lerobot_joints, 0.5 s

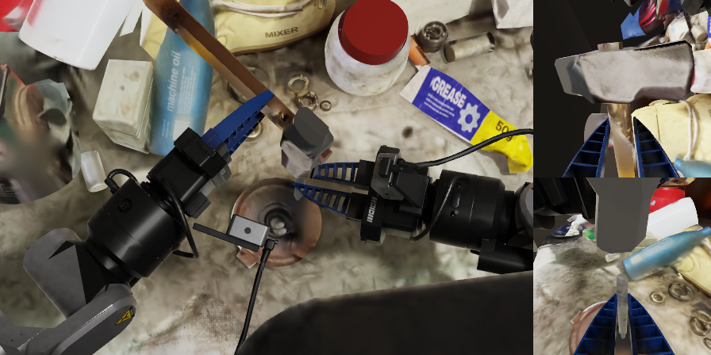R joints 0 -26 13 -87 72 -54 -11, 329 -49 122, 37 90 -23, 92 -38 -1, 12. L joints -18 48 -55 -104 -132 26 18, 389 0 258, 62 -78 9, 11 -3 -99, 28. Camera 126 28 923, 26 -3 -97, -13 -99 0
{"right_j1.pos": -0.3, "right_j2.pos": -26.4, "right_j3.pos": 13.1, "right_j4.pos": -87.3, "right_j5.pos": 72.4, "right_j6.pos": -54.1, "right_j7.pos": -11.2, "right_grip.pos": 12, "left_j1.pos": -18.3, "left_j2.pos": 47.7, "left_j3.pos": -55.1, "left_j4.pos": -103.9, "left_j5.pos": -132.0, "left_j6.pos": 25.6, "left_j7.pos": 17.8, "left_grip.pos": 27}

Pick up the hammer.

{"right_j1.pos": -1.0, "right_j2.pos": -25.3, "right_j3.pos": 12.9, "right_j4.pos": -85.1, "right_j5.pos": 71.3, "right_j6.pos": -54.8, "right_j7.pos": -13.0, "right_grip.pos": 0, "left_j1.pos": -17.9, "left_j2.pos": 46.2, "left_j3.pos": -54.6, "left_j4.pos": -101.6, "left_j5.pos": -136.2, "left_j6.pos": 26.3, "left_j7.pos": 15.0, "left_grip.pos": 0}
